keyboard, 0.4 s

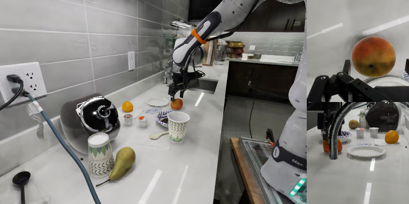R 155 343 842, 0 100 0, -71 0 -71, 88. Camera 401, 1 40 92, 100 -3 0

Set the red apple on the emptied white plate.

> f16
